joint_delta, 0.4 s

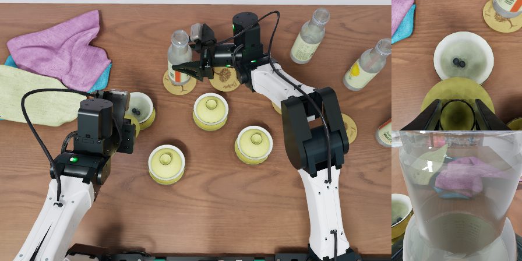R joints 19 142 100 16 -65 -23, 505 74 124, 8 98 -19, 100 -8 1, 61. L joints -9 68 39 -20 1 0, 321 203 136, 66 -11 -75, -16 -99 0, 27. Camera 23 45 913, 34 -2 -94, 0 -100 2

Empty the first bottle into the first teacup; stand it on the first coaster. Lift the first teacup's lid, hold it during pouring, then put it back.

R501508504493501497488 L500500499501499500488
